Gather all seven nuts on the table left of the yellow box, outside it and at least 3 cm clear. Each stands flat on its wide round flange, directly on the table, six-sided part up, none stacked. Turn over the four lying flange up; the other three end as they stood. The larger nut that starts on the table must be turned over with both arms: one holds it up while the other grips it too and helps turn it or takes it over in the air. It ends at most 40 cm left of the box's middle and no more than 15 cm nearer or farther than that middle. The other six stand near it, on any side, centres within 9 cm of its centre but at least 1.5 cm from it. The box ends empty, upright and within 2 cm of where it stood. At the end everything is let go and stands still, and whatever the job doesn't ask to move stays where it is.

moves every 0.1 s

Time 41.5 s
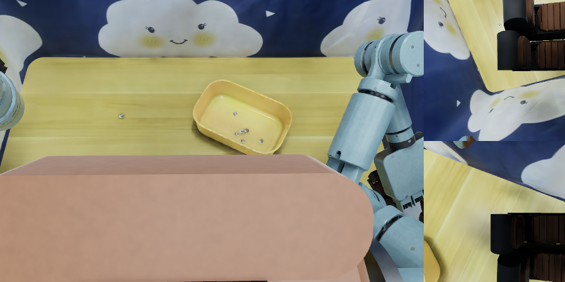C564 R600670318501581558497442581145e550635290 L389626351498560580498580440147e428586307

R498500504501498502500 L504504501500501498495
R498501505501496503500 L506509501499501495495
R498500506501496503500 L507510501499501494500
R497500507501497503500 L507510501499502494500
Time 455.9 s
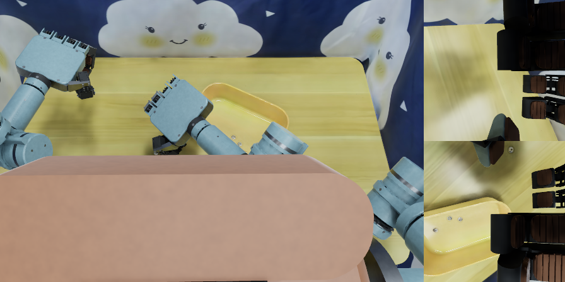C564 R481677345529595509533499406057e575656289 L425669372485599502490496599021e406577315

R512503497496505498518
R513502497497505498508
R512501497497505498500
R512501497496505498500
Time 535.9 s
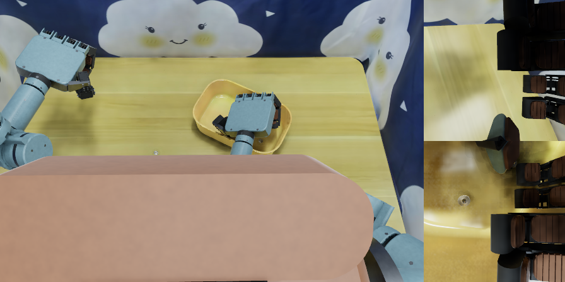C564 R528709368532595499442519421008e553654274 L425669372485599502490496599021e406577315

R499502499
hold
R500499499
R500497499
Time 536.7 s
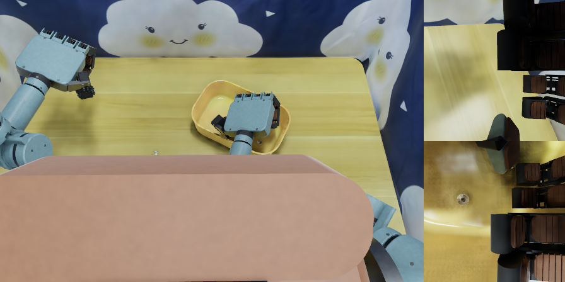C564 R527708367532595499442518420008e554655274 L425669372485599502490496599021e406577315

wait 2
R500499500
R500498500
R500498500
R500497500
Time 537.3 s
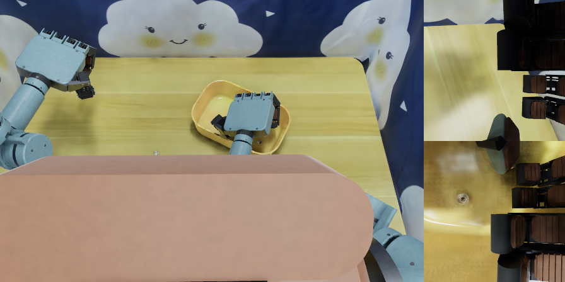C564 R527707367532595499442518420008e555655274 L425669372485599502490496599021e406577315

R501495500
R501495500
R500494500
R499492500
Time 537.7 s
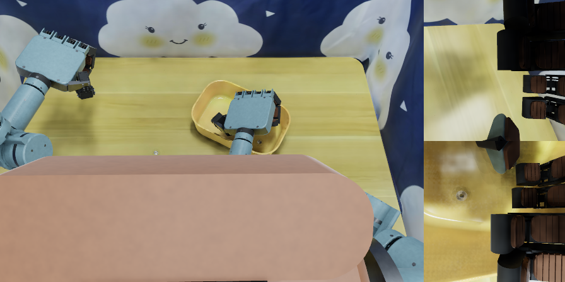C564 R527705367532595499442518420008e556657274 L425669372485599502490496599021e406577315

R500491500
R500490500
R500489500
R500488500
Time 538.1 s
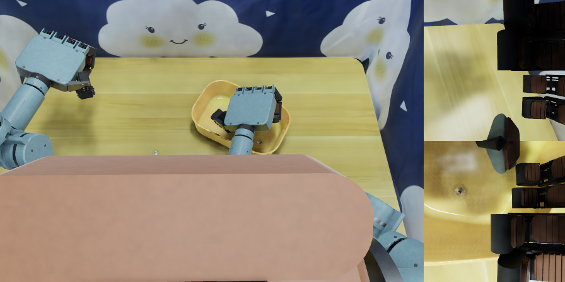C564 R527700367532595499442518420007e558658273 L425669372485599502490496599021e406577315

R500487500
R501486500
R499486499499500501500
R497486497
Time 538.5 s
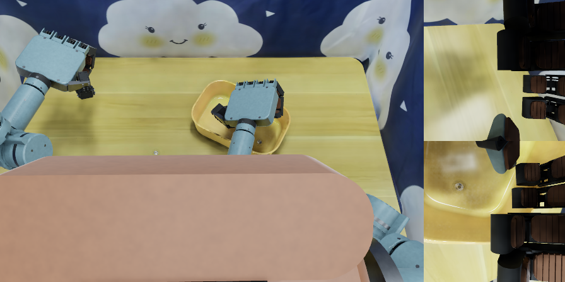C564 R527694366532595498442517420007e559659272 L425669372485599502490496599021e406577315

R494485495498501502500
R491485493496501503500
R489489492496500504500
R489493492496500504500
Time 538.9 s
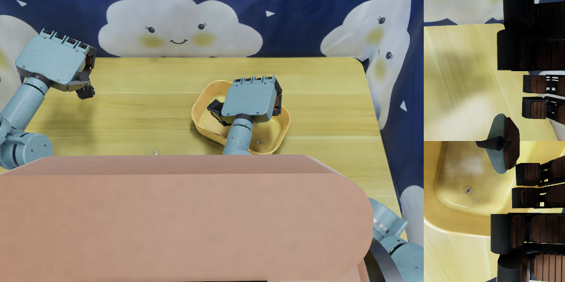C564 R524689363528596492441511420007e558658271 L425669372485599502490496599021e406577315

R494496495498501502500
R493498495498501502500
R491498493496500503500
R493498495497499503500e501499504
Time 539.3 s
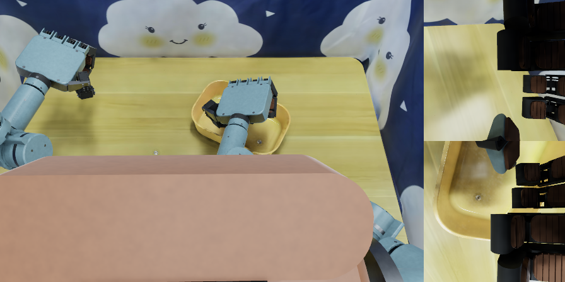C564 R520689360524596487441504420007e555657270 L425669372485599502490496599021e406577315

R493499495498499502500e502499505
R491499493497499502500
R492498495497499502500
R492498496497499503500
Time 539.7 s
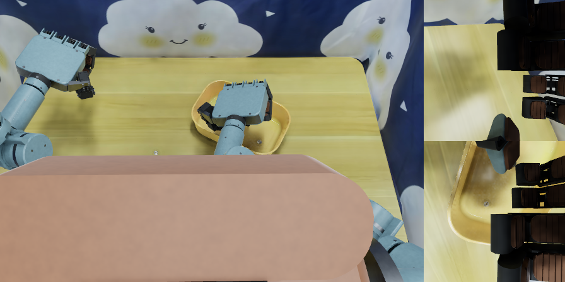C564 R517689358522596483442499419007e555656271 L425669372485599502490496599021e406577315

R489498494497498503500
R492499495498498502500
R492499496498497502500e504501504
R490499495497496502500e505501505
